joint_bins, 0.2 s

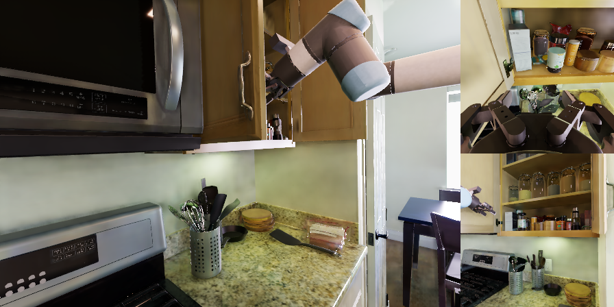R joints -179 -104 103 -154 -93 1, 551 128 626, 91 -4 -42, -5 -100 0, 85. Camera 183 622 493, 69 -72 -4, -72 -69 -4

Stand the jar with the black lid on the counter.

116 148 113 123 141 122 255
